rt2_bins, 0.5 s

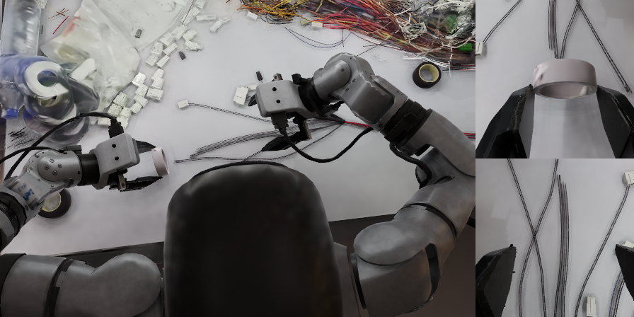R 250 -46 72, -12 70 -70, 99 14 -2, 78. L 212 146 52, 13 -78 -61, -99 -16 -1, 50. Camera 41 19 742, 23 -3 -97, -12 -99 0

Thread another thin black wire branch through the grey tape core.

0 128 135 124 128 129 130 0 126 138 127 128 128 128 235
